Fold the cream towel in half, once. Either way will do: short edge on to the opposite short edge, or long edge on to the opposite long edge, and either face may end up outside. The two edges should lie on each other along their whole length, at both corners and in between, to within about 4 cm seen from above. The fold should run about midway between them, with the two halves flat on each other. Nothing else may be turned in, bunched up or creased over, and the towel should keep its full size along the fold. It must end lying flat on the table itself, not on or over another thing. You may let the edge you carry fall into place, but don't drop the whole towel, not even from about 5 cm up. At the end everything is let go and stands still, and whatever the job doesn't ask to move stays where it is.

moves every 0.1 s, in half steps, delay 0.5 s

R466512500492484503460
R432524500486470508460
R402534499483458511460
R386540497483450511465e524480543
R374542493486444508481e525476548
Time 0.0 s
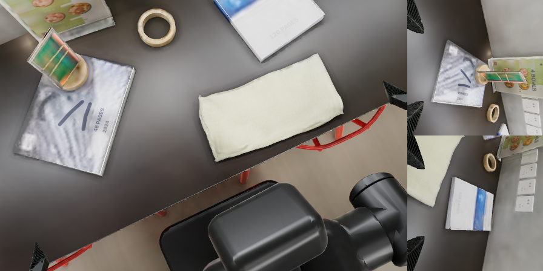C581 R601736322440556557569502572095e629749231 L402737232499557582600499502095e451749149

R375546487490444505489
R370546483495444502500
R369544480502444501500
R369542474510440495500e507472582
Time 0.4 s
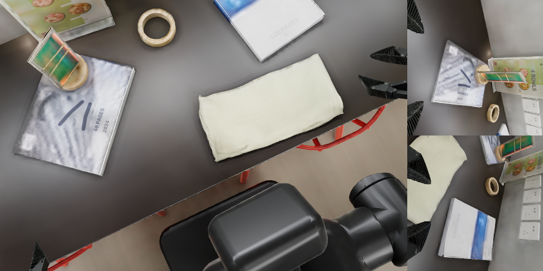C581 R586741322425556536550513585055e630747236 L402737232499557582600499502095e451749149

R371542468514440492500e505462594
R385542465520440486500
R391538465525442484500
R407532469531444482500
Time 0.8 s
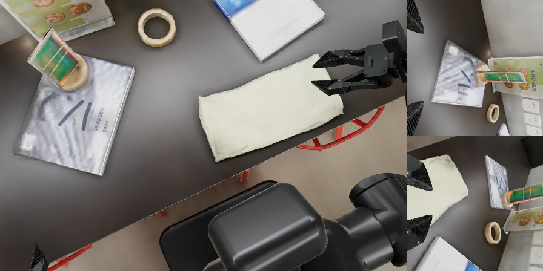C581 R560750319417555500513519597040e633744248 L402737232499557582600499502095e451749149

R415528470532444482500
R429522473535446481500
R435518473537448482500
R443516474536448484500
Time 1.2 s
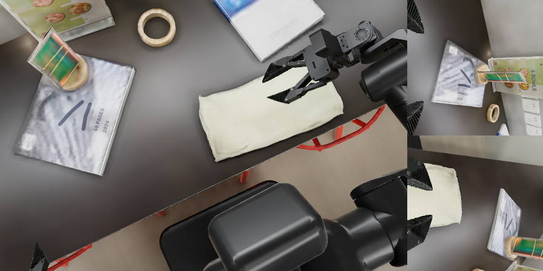C581 R534759312426562473472508596040e631739266 L402737232499557582600499502095e451749149

R450516475536448484500e435472565
R460516476537448482500e438464562
R467514479538448480500
R472512483537448482500
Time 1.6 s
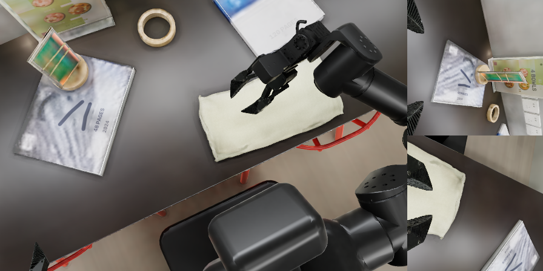C581 R521766306446576465441496581040e623734282 L402737232499557582600499502095e451749149

R475512482538448484500
R481514482538450484500e448458540
R484514479536448484500e451452539
R493510491541448483500
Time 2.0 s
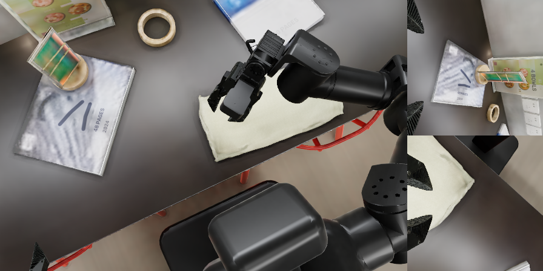C581 R511771301470591471415488551040e611730294 L402737232499557582600499502095e451749149

R493510489540448485500
R497512484537448486500
R501512485537448486500e462458522
R501508492523470491500e476460519
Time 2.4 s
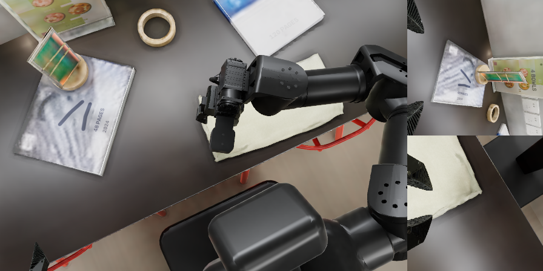C581 R507775297491599492401492509040e598725302 L402737232499557582600499502095e451749149

R499498502510490497500
R497496503
hold
hold
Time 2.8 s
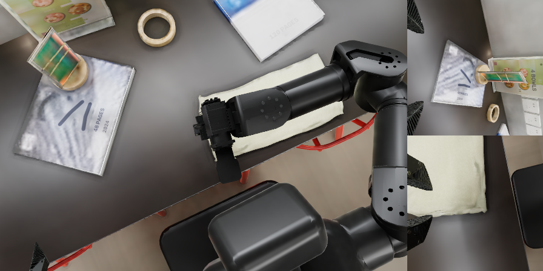C581 R507778295500598519404506472040e590720306 L402737232499557582600499502095e451749149

R491506490
R486516482
R489528483e479488505
R496536488e485480507
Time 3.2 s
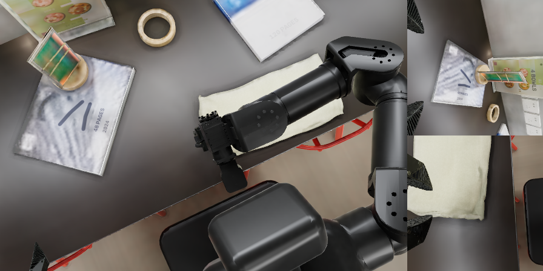C581 R507779294501597526407510464040e587716308 L402737232499557582600499502095e451749149

R499518502
R501506503
hold
hold
hold
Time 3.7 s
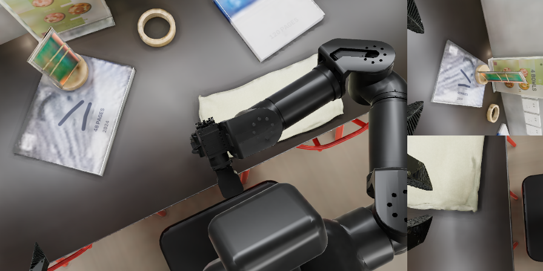C581 R505783291500597525407509464040e584716308 L402737232499557582600499502095e451749149

R499502502
R499504502
R501506503e495474509
R500506500e491466512
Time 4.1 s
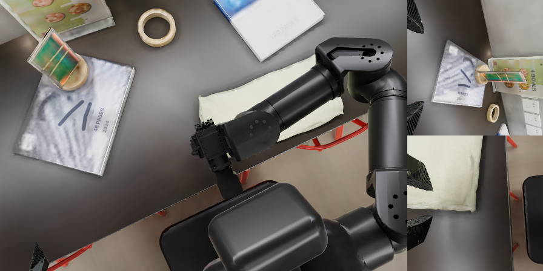C581 R505784291500597526407510464040e583714309 L402737232499557582600499502095e451749149

R500500504
R499502502
hold
R500504500e491472507
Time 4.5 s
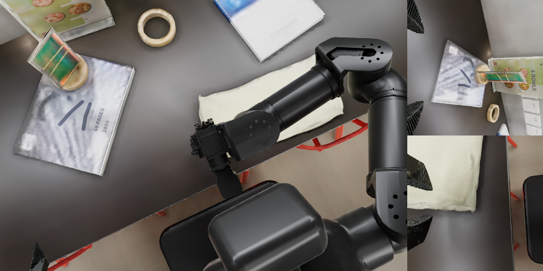C581 R505785291500597526407510464040e583714309 L402737232499557582600499502095e451749149

R500506500e488466508
R500500500500500500500
R500500500
hold
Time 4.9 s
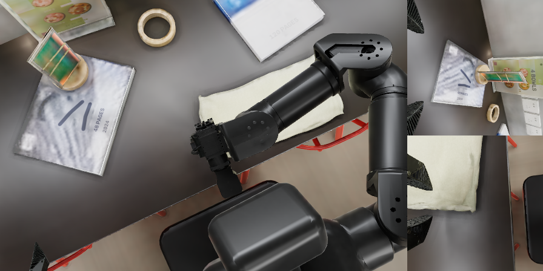C581 R505786292500597526407510464040e582710310 L402737232499557582600499502095e451749149

hold
hold
R500494500500500500460
R500488500500500500460
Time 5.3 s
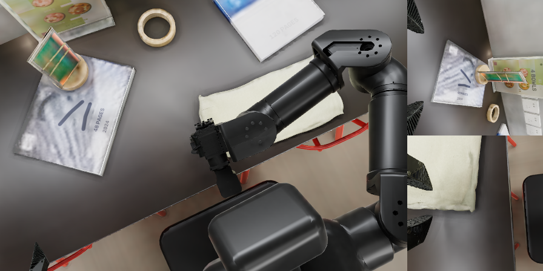C581 R504786292500597526407510465040e581706311 L402737232499557582600499502095e451749149

R500492500500500500470
R504498500501500498489e497488503
R503500499501500498491e497488503
R500500500500498500491
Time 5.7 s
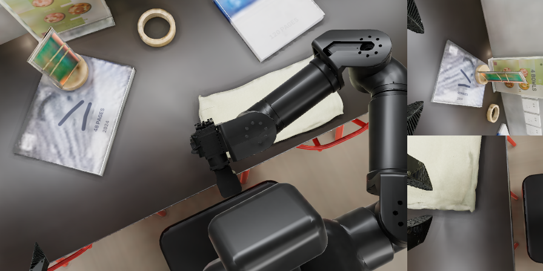C581 R504786292500597525407509465035e581706311 L402737232499557582600499502095e451749149

R501500498500498500491
hold
hold
hold
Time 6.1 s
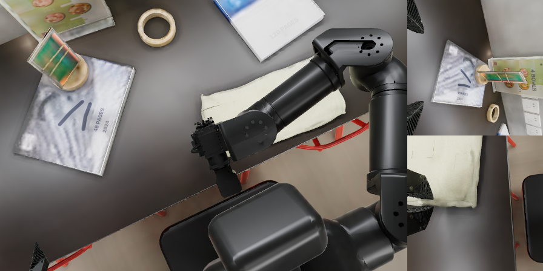C581 R504785292500597525407510465009e581705311 L402737232499557582600499502095e451749149

hold
R500476500496500511491
R500452500491500524491
R510430508490502532491
R517424511489502534491
R530414516486502537491
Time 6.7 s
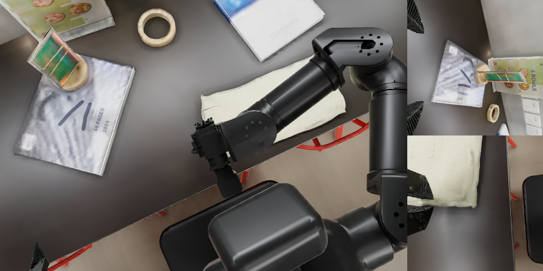C581 R505785292500597526407510464009e582704311 L402737232499557582600499502095e451749149

R542408520484504543491
R562406534485506546491
R577408540485506546491
R592418550486508544491
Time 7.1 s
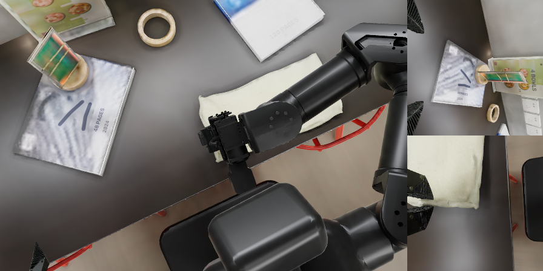C581 R505775291483597519407491463009e596700309 L402737232499557582600499502095e451749149

R601430555486508542491
R610448559486510537491
R615458558487510536491
R619478558488508532491e532474416
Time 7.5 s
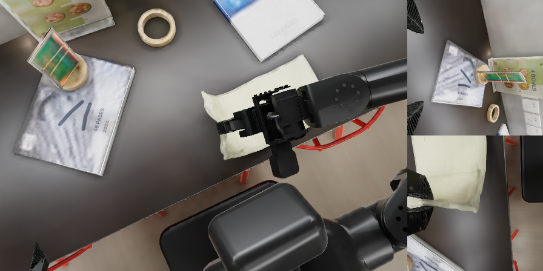C581 R513757292453588505416458465009e627693295 L402737232499557582600499502095e451749149

R619490558489506530491e517476444
R622514551487506523491
R616524548488506521491
R609536546490504520491
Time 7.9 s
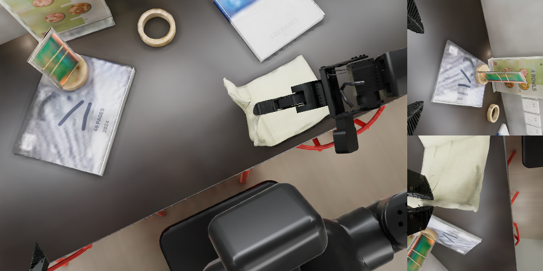C581 R532744299428570496434430472009e650688268 L402737232499557582600499502095e451749149

R604544546494504517491
R590556539493502512491
R581564535495502509491
R564570529496502505491
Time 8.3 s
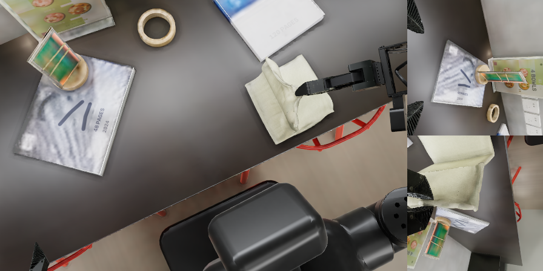C581 R555742308415552492450416479009e653686257 L402737232499557582600499502095e451749149

R552572522
R538568512
R531564509
R523560507
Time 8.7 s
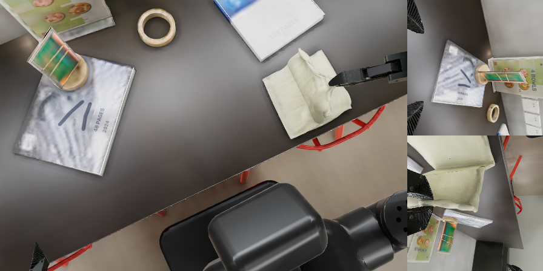C581 R575752316409541490461410484009e653689260 L402737232499557582600499502095e451749149

R521562501
R509532499
R503514497
hold
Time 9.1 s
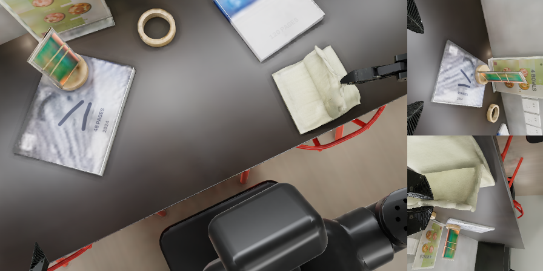C581 R585765321408539491463409485009e651691266 L402737232499557582600499502095e451749149

hold
hold
hold
hold
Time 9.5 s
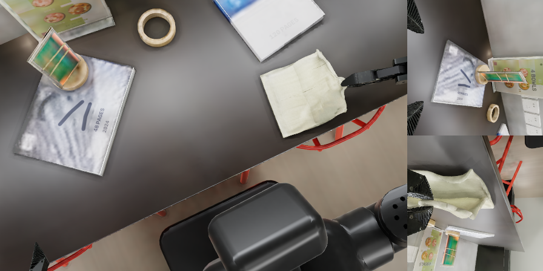C581 R588773321409540491462409485009e649693270 L402737232499557582600499502095e451749149

hold
R500500500499500502522
R500498500499500502522
R500500500500500500518
R500500500500500500507
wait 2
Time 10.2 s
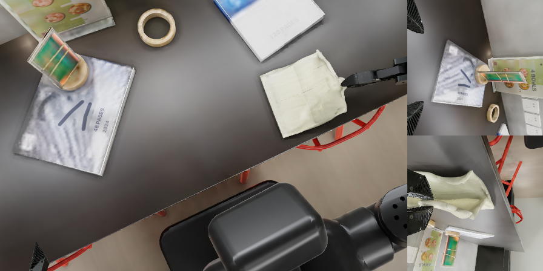C581 R588774321409540491462409486010e649693270 L402737232499557582600499502095e451749149

hold
hold
R521492508505500491500
R543484516509500482500
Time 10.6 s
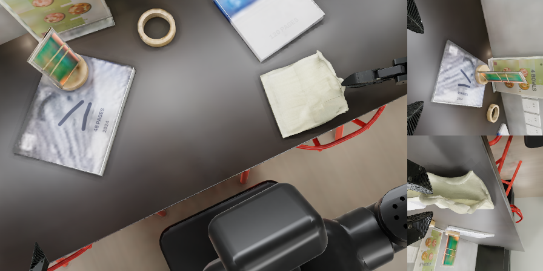C581 R588774321409539490462409486029e648693271 L402737232499557582600499502095e451749149

R554452527511502476500
R556428528513500473500
R543406527516500474500
R531398525516502476500
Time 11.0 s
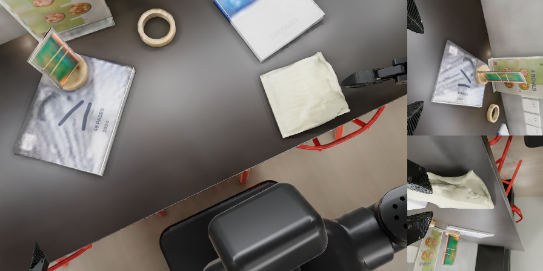C581 R589774321409541490461409485029e649693270 L402737232499557582600499502095e451749149

R515434516511500489500
R503474510e501486496
Re500490500
R504504495
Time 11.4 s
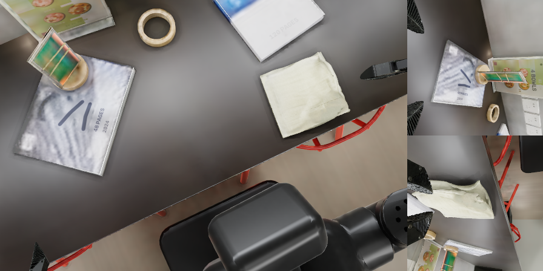C581 R600765325418557493445419480029e651690265 L402737232499557582600499502095e451749149

R503504497
hold
hold
hold
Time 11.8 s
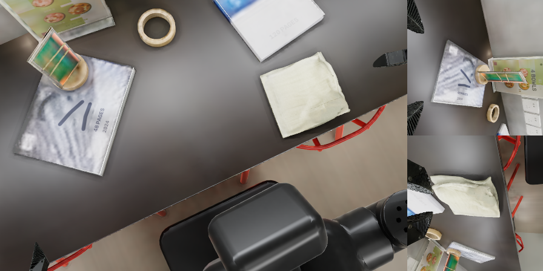C581 R602754328423563496439424476029e652687262 L402737232499557582600499502095e451749149

hold
hold
hold
hold
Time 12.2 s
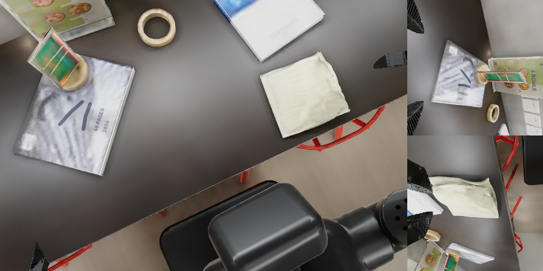C581 R603754327423564496439424476029e652687262 L402737232499557582600499502095e451749149

hold
hold
hold
hold
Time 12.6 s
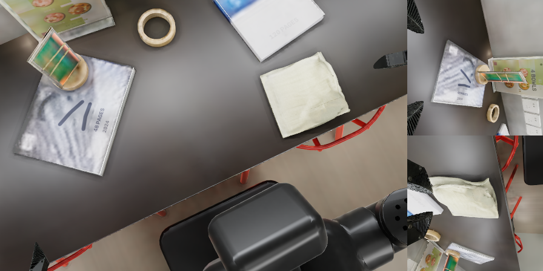C581 R603754327423564496439425476029e652687262 L402737232499557582600499502095e451749149

hold
hold
hold
hold
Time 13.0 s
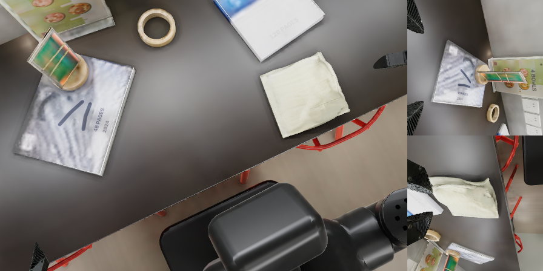C581 R603754327423564496439425476029e652687262 L402737232499557582600499502095e451749149

done
